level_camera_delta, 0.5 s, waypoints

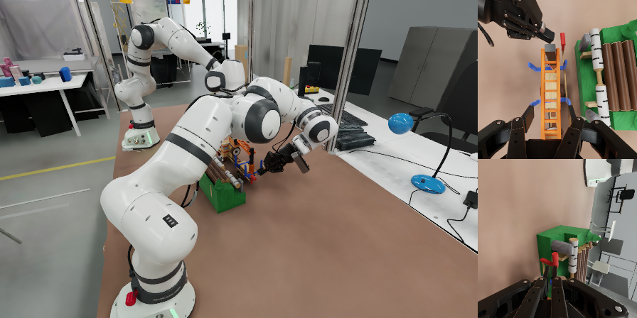R 95 587 833, -82 55 -15, -50 -82 -27, 7. L 13 520 978, 11 97 -23, -91 0 -42, 58. Camera 716, 0 53 85, 100 0 0

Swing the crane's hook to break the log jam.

R500500499500500500499 L503501496499499500499
